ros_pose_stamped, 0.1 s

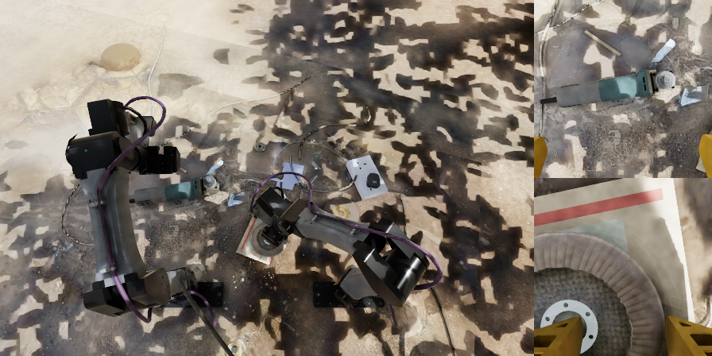R 189 -21 33, 19 22 -96, 83 -56 3, 46. L 275 281 306, 47 1 -88, 2 -100 -1, 93. Camera -104 -17 926, 47 2 -88, 0 -100 -2
right_pose: {position: {x: 0.1890, y: -0.0215, z: 0.0330}, orientation: {x: -0.872, y: -0.468, z: -0.136, w: 0.054}}
right_gripper: {position: 0.0465}
left_pose: {position: {x: 0.2748, y: 0.2808, z: 0.3056}, orientation: {x: -0.970, y: -0.010, z: -0.242, w: 0.005}}
left_gripper: {position: 0.0930}

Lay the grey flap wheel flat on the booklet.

right_pose: {position: {x: 0.1988, y: -0.0089, z: 0.0306}, orientation: {x: -0.875, y: -0.455, z: -0.157, w: 0.062}}
right_gripper: {position: 0.0343}
left_pose: {position: {x: 0.2747, y: 0.2808, z: 0.3057}, orientation: {x: -0.970, y: -0.010, z: -0.242, w: 0.005}}
